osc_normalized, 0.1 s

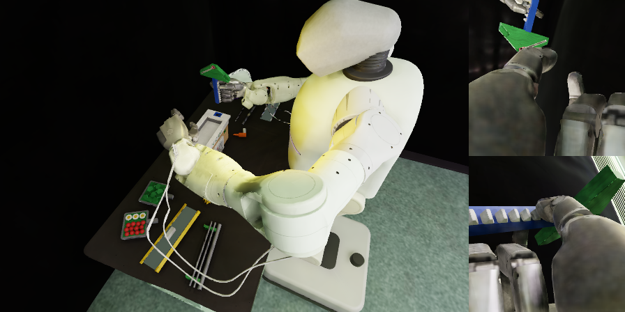R 518 -123 269, 28 87 40, -95 19 26, 20, tips -30 -83 197, -27 -108 198, -15 -76 100, 4 -80 92, 22 -87 79. L 501 172 327, 17 -83 -53, 92 -5 39, 24, tips -33 88 194, -31 118 193, -12 79 98, 5 80 91, 24 86 80. Camera 148 690 863, 22 -61 -76, -94 -34 0

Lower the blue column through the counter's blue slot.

[0.000, 0.000, 0.000, 0.000, 0.000, 0.000, 0.88, 0.000, 0.000, 0.000, 0.000, 0.000, 0.000, 0.000, 0.000, 0.000, 0.000, 0.000, 0.000, 0.000, 0.000, 0.000, -0.008, -0.097, 0.050, -0.130, 0.099, -0.012, 0.46, 0.000, 0.000, 0.000, 0.000, 0.000, 0.000, 0.000, 0.000, 0.000, 0.000, 0.000, 0.000, 0.000, 0.000, 0.000]
